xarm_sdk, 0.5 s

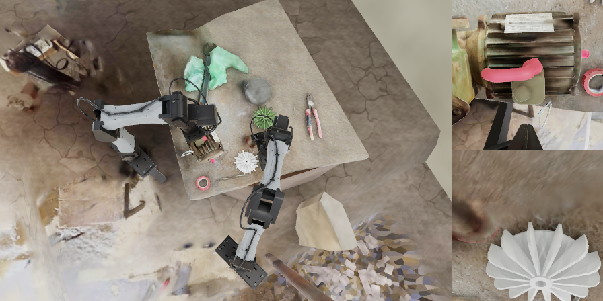R 351 -75 62, -16 20 -97, -49 -87 -10, 98. L 213 121 245, 13 -4 -99, -37 -93 -1, 0. Camera 35 -193 1334, 18 17 -97, 69 -72 0
right.set_servo_cartesian([351.2, -74.8, 62.4, -174.1, 13.7, -28.0])
right.set_gripper_position(850)
left.set_servo_cartesian([213.2, 121.5, 245.2, -179.5, -7.9, -21.6])
left.set_gripper_position(0)

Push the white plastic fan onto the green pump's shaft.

right.set_servo_cartesian([350.6, -76.4, 32.2, -179.5, 16.8, -29.4])
left.set_servo_cartesian([213.2, 121.5, 245.3, -179.5, -7.9, -21.6])
